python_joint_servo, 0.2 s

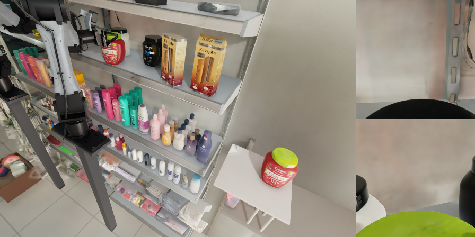R joints 50 106 55 59 68 -6, 394 -19 391, 95 -30 5, -30 -95 -1, 98. L joints 28 87 35 54 30 -1, 414 376 394, 100 -4 4, -4 -100 -1, 98. Camera -242 -742 600, 71 36 -60, 50 -86 8
right.servo_j([0.879, 1.857, 0.959, 1.026, 1.183, -0.108])
right.gripper.move(0.098)
left.servo_j([0.487, 1.515, 0.616, 0.948, 0.527, -0.013])
left.gripper.move(0.098)

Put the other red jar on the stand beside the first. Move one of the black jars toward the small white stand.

right.servo_j([0.860, 1.864, 0.961, 1.012, 1.172, -0.119])
left.servo_j([0.476, 1.531, 0.615, 0.953, 0.519, -0.026])
